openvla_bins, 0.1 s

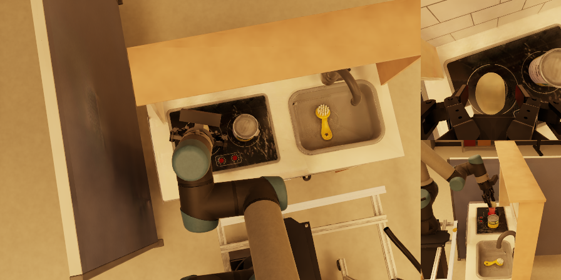R -24 -17 1274, 5 -21 98, 99 15 -2, 66. Camera 1415, 0 -14 -99

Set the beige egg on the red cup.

128 129 123 128 128 128 197
